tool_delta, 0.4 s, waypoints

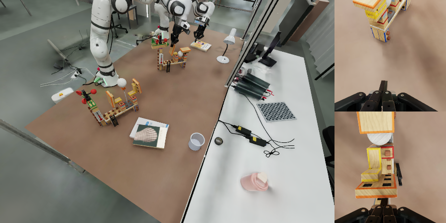R 78 607 1199, -24 96 -10, 37 0 -93, 0. L 347 684 1475, -35 82 -44, -74 4 67, 0. Camera 860, 5 80 60, 100 -6 0

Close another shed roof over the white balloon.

R527486489501500500499 L493497500499499501499
